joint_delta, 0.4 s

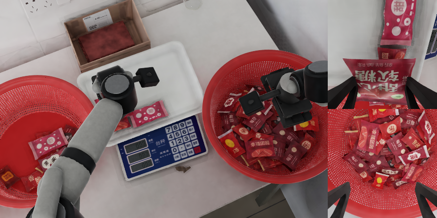R joints -108 63 -114 -107 29 28 -51, 337 -273 196, 1 -1 -100, 99 -11 1, 84. L joints -64 23 -64 -84 -13 47 -77, 524 68 153, 2 0 -100, -100 3 -2, 58. Camera 48 159 1181, 37 -17 -91, -42 -91 0

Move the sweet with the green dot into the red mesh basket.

R500500500500500500500501 L548684555478535337549495
